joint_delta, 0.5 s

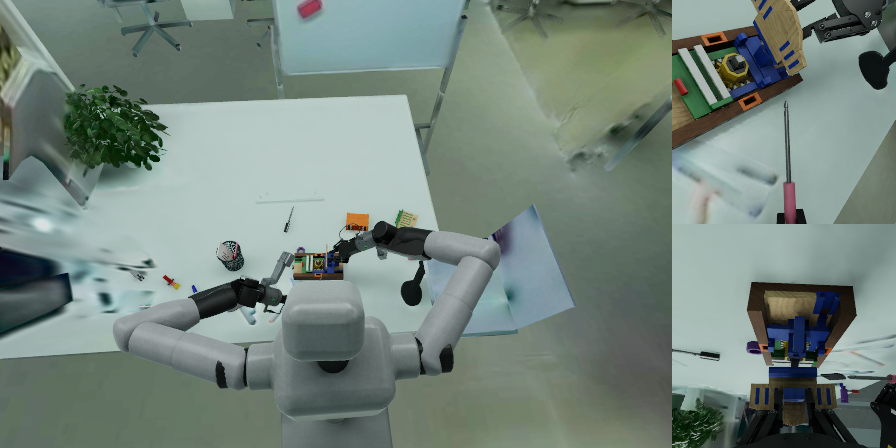R joints 94 40 -127 -89 -114 -3 -30, 439 -23 110, 8 71 -70, -100 7 -5, 20. L joints -69 68 107 -122 -104 32 6, 272 88 64, 5 -61 -79, -51 -70 50, 11. Camera -170 4 1345, 51 -3 -86, -6 -100 0

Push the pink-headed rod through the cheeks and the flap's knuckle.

R500500500500500500500480 L584440486489330310600489
